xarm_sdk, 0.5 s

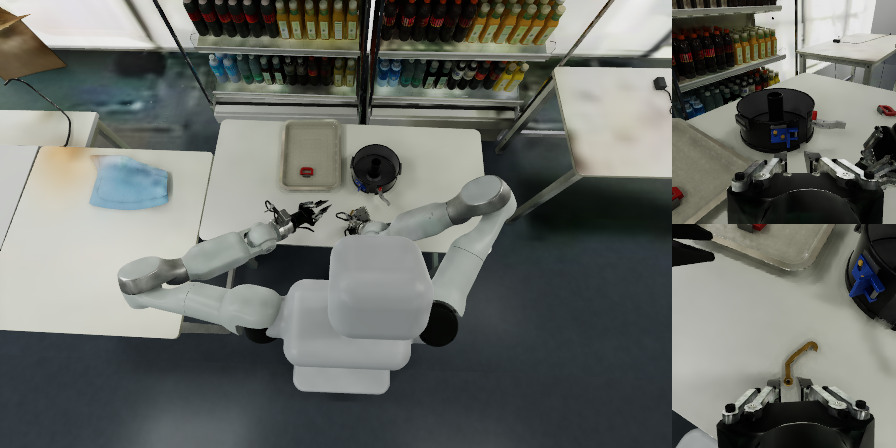R 395 -20 32, 44 25 -87, 49 -87 0, 19. L 429 76 151, 59 -70 -41, -76 -64 -1, 21. Camera -42 17 1303, 32 2 -95, 3 -100 -1
right.set_servo_cartesian([395.1, -19.5, 31.9, -180.0, -30.1, 29.6])
right.set_gripper_position(178)
left.set_servo_cartesian([429.2, 76.4, 151.3, -179.0, -65.7, -50.8])
left.set_gripper_position(201)

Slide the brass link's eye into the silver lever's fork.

right.set_servo_cartesian([406.8, -13.1, 15.2, -180.0, -30.2, 29.6])
right.set_gripper_position(175)
left.set_servo_cartesian([429.2, 76.3, 151.2, -179.0, -65.8, -50.8])
left.set_gripper_position(208)
